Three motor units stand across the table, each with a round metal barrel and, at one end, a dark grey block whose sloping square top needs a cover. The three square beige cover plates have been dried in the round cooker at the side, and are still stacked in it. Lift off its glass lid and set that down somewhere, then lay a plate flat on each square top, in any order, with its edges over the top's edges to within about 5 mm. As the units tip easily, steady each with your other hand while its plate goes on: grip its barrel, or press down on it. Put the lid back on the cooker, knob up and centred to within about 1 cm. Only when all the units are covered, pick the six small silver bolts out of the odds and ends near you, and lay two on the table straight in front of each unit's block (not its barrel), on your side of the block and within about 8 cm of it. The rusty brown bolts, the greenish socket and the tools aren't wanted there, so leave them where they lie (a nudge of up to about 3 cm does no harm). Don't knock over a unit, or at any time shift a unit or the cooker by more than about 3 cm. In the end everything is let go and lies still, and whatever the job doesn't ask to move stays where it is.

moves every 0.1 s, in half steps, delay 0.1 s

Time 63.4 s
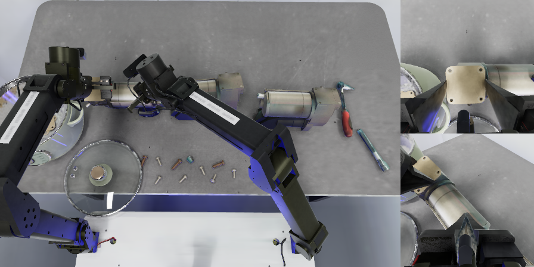C569 R456677357446569548567501574000 L423674355497586551600503500070

R508522494495500495500 L501504498
R508522494495500495500 L501504498
R508522494495500495500
R508522494494500492500
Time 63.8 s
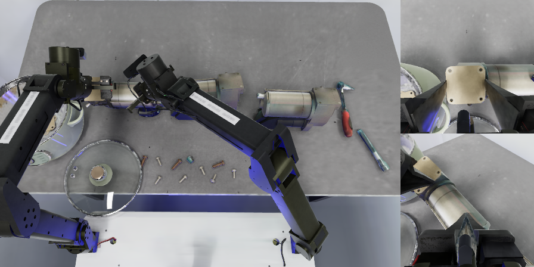C569 R456677357446569548567501574000 L423674355497586551600503500070

R508522494494500492500
R508522492495500495500
R508522492495500495500
R508522494495500495500
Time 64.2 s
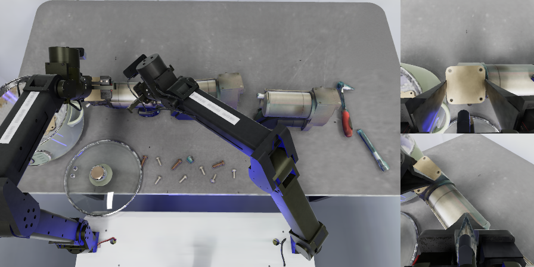C569 R456677357446569548567501574000 L423674355497586551600503500070

R508522494493500494500
R508522494493500494500
R508522492495500495500 L501502498498500499514
R508522492495500495500 L500502500498500499512
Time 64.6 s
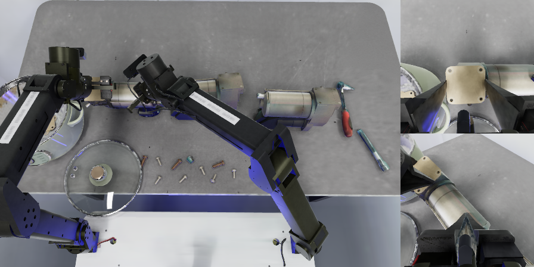C569 R456677357446569548567501574000 L423674355497586551600503500071

R508522494496500493500 L501502498498500499509
R508522494494500492500 L501496498
R508522492494500492500 L500496500
R508522492495500495500 L500496500
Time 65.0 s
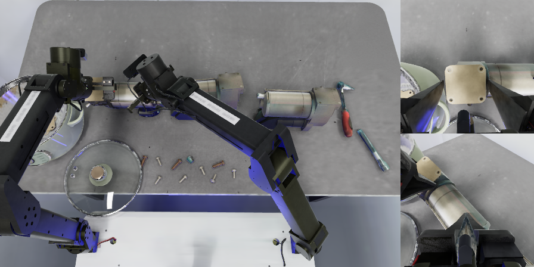C569 R456677357446569548567501574000 L423675355497587549600503500081

R505502497495500495500 L501478496
R500480500495500495500 L500462492
R515464490491506494500 L481460485498498499500
R528446479493510494500 L465468476496496499500
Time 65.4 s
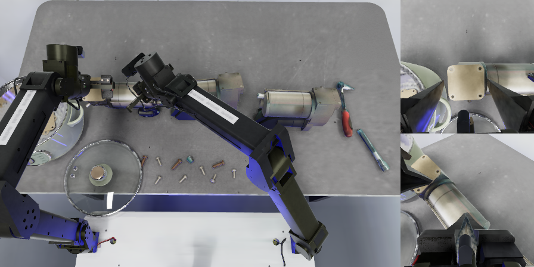C569 R457677356448573545567501574000 L423671354497587550600503501081

R544450468493516496540 L449486472492494498500
R550458461494520500540 L447494475492494498500
R554476461494522500540 L442500476492494498500
R553486462494522500540 L444498477492494498500
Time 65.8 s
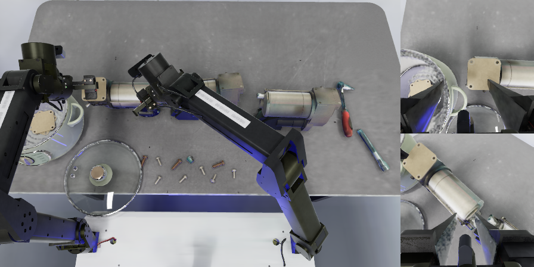C569 R466674349458580543574502568038 L412668349495589546600502506081

R553486464494524500539 L444498477492494498500
R553484464494524500524 L444500477492496498500
R553486464494524500508 L444504479492496498500
R554490467494524500500 L445508479493494496500
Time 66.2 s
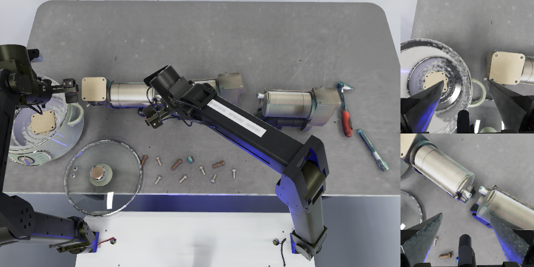C569 R478677341469585541582503557083 L400668345494591541599502512081

R554492467494524498500 L447514482493494496500
R554492467494524498500 L447518482493494496500
R554494467494524498500 L450528487490494497500
R554494467494524500500 L451534489490494497500
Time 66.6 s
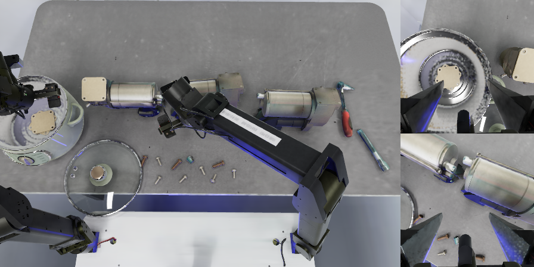C569 R491680332479590538590502544083 L389671341493593536598501518081

R554496467494524500500 L458544493492494498500
R553496471494522498500 L466546497495494497500
R533490486498516501500 L481534501
R527488491499514502500 L487530503497498497500
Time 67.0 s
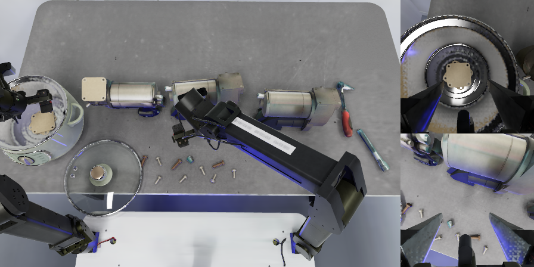C569 R502683325488594532594500533083 L381678339492595531597501523081

R526488488501514502500 L488530505496498499500
R526490486499514502500 L487534503496496499500
R520488493501512502500 L487528501
R516486496503510503500 L489522501498498499500
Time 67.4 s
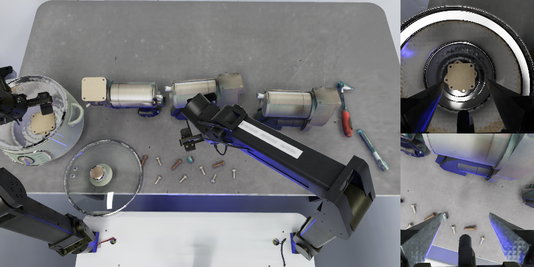C569 R507684321493595529597499526083 L379683339493596529597500524081

R513484499503508503500 L491520502
R510484501505508503500 L494518500498498499500
R510486501505508503500 L494516500
R508486500505506503500 L494516500498498499500
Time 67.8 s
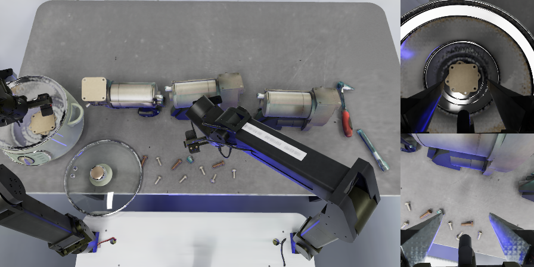C569 R511685319496596527598498522083 L377686339493596528597500525081

R508484502505506503500 L494516500
R505484503505506505500 L494514500496498499500
R500482506505504505500 L496508499
R495482509507502506500 L498504499
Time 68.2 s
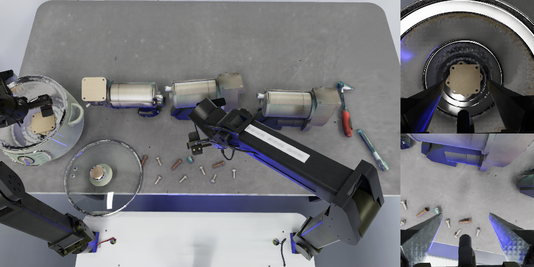C569 R513686318497596526598498520083 L376688339493596527597500526081

R494482509507502506500
R494482509507502506500
R494482509507502506500
R494486509507502506500
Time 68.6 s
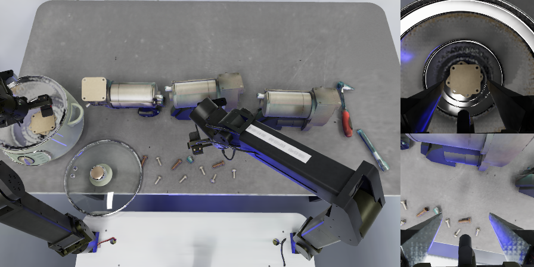C569 R513685318497596527598498519083 L376689339493596526597500526081

R496490507
R497494505
hold
hold
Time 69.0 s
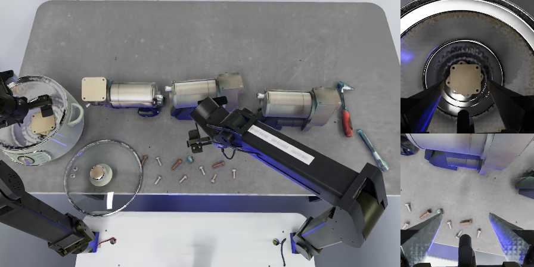C569 R512684319495596529598500518083 L376689339493596526596500526081

hold
L500516500
L500528500
L500534500
L499520502
L499516502
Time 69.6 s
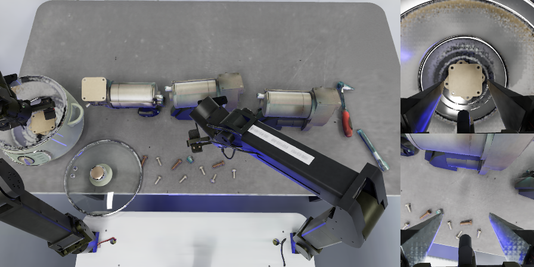C569 R512684319495596529598500518083 L376693339493597525596500526081

L499516502
L500518500
L499518502
L499518502
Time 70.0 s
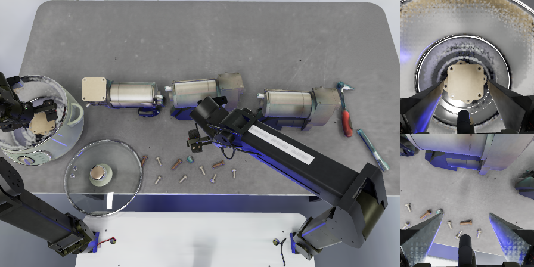C569 R512684319495596529598500518083 L376696339493596526596500527081

L502518501
L502514501
L501508502
L501502502
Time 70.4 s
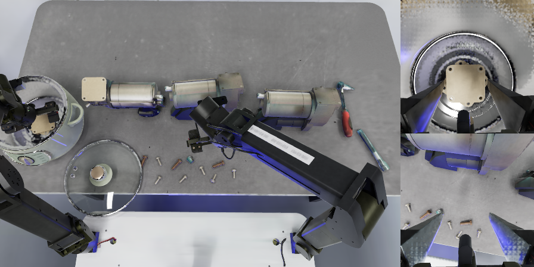C569 R512684319495596529598500518083 L376698339493596526596500527081

hold
hold
L502502501502500501474
L502502501502500501474
L502502501500500500485
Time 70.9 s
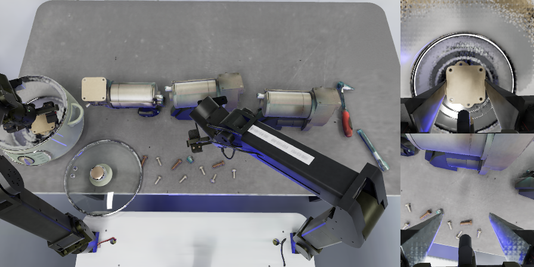C569 R512684319495596529598500518083 L376698339492596526596501527070

L502502501500500500486
L502502499500500500486
L501502498500500500486
hold
hold
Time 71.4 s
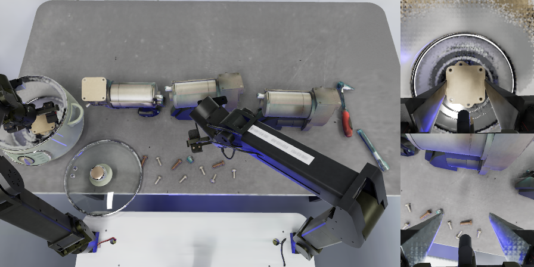C569 R512684319495596529598500518083 L376698339492596527596501527070

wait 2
L502480501
L502460501
L513426497
L523400500
L533392499502502501490
